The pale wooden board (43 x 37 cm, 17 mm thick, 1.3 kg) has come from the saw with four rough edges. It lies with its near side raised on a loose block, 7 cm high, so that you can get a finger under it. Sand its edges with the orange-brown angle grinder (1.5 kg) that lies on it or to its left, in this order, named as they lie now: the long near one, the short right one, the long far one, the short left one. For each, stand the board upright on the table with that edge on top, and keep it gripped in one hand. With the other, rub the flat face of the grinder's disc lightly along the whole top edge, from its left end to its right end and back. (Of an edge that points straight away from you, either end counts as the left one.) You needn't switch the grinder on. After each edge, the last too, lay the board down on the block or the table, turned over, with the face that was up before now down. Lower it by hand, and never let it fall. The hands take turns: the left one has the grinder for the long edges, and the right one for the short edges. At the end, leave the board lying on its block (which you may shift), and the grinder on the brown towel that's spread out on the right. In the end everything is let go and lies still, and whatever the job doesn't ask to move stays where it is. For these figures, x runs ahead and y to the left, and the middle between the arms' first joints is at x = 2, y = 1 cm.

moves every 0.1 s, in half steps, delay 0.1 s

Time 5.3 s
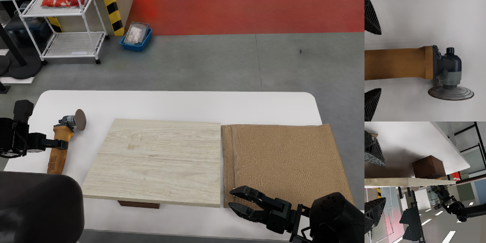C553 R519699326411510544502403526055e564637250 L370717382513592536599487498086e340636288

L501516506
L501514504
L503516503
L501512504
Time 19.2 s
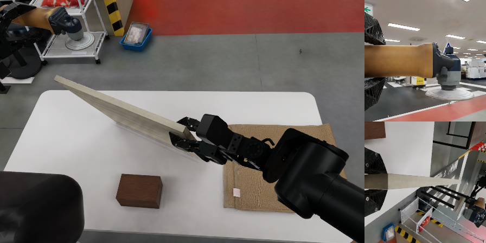C553 R483647354427539555546469583017e579600249 L391607432565497576502600503051e334607301

R533488554479504517490 L506516509
R531492546483502516490 L504516507
R527498537487502513490 L505514505498502500490
R523502530490502510490 L505510503
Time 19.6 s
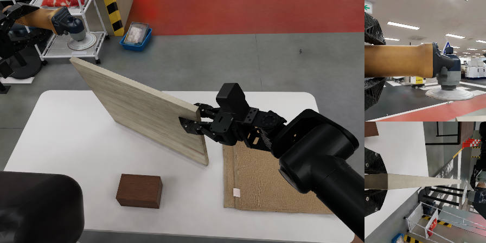C553 R490646363424539552551487585017e576612252 L392609434565497576502600502051e336608303

R518502525494500508490e489532513 L505508503
R515502521495500507490e489528513 L505510503
R512502518495500507490 L504508501498502500490
R511502514495502505490 L504508499
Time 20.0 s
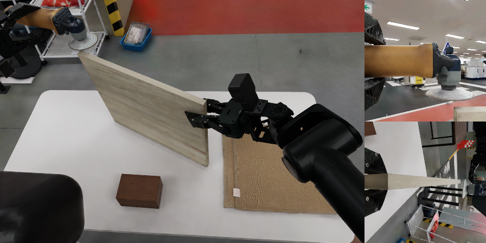C553 R493647367421537549551494586017e574617255 L392610435565497576502600502051e337608304

R511504514495502503490 L504508501
R513506513495502503490 L504510501
R513508511495502503490 L506510499
R510510510 L504508499
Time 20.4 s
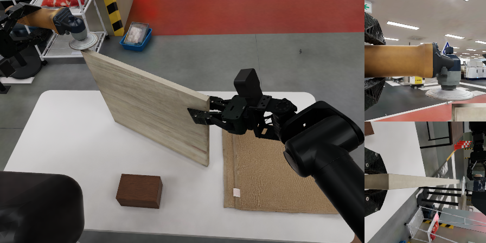C553 R495646369421536549551498586017e573619256 L392610435565497576503600501051e338608305

R508510506 L504508499
R507508505 L504508499
R507508503 L504508499
R505510503 L502506500
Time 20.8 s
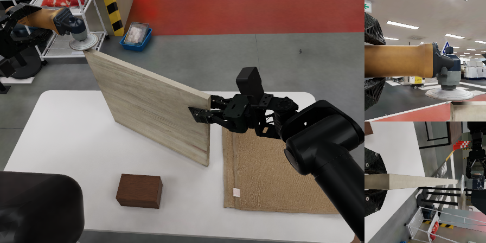C553 R495646370420536548552499586017e573620257 L392610435566498575503600501051e338608305

R505510503 L502502500
R504508501
R504508501
R504508501
R504508501
R504508501 L500506500500502498490
R504508501 L500510500501502496490
R504508501 L498512502503502495490
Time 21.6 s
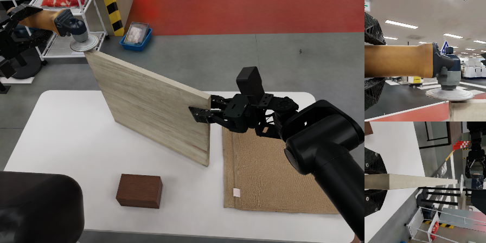C553 R495646370420536548552499586017e573620257 L393611435567497575503600501051e339608306

R504508501 L496516501503502495490
R504508501 L496522501
R504508501 L498522500
R504508501 L500514500
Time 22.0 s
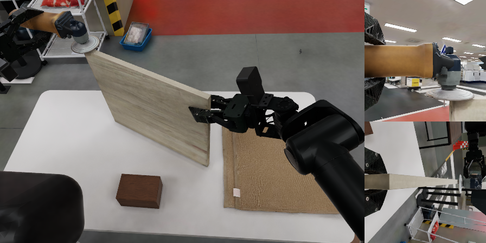C553 R495646370420536548552499586017e573620257 L393613435567494574505600503051e340609307

R504508501 L500514498
R504508501 L498516498
R504508501 L498516498
R504508501 L500520500
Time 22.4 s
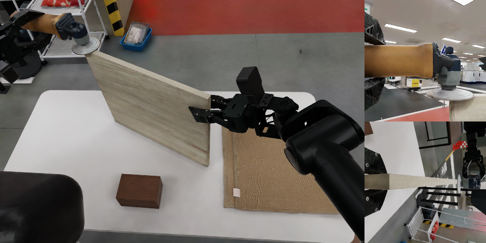C553 R495646370420536548552499586017e573620257 L393614435567494574506600503051e341610307

R504508501 L500526500
R504508501 L500500500500500500490
R504508501
R504508501
